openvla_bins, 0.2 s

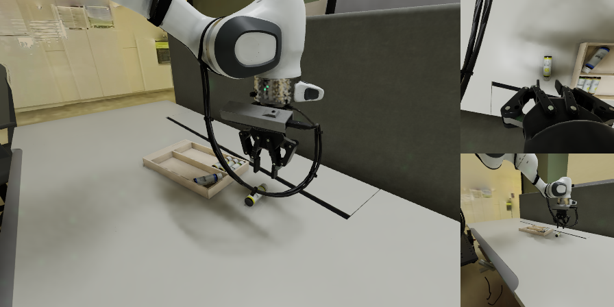R 85 41 539, 3 89 46, -79 -26 56, 45. Camera 353, -1 -89 -46

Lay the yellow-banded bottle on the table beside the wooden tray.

128 111 120 128 129 127 247
